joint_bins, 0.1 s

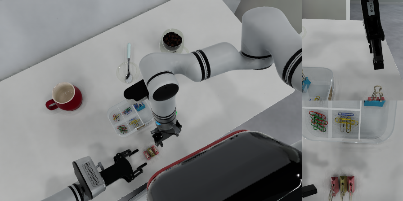R joints 60 107 -136 -85 69 91 77, 191 -63 92, -22 0 -98, 0 -100 1, 52. L joints -10 -96 131 66 -120 -56 116, 191 51 69, -1 -84 -54, -100 1 0, 42. Camera 124 46 806, 27 -18 -95, -55 -83 0

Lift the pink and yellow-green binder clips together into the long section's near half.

137 137 130 140 128 126 129 217 128 129 127 128 127 127 129 173
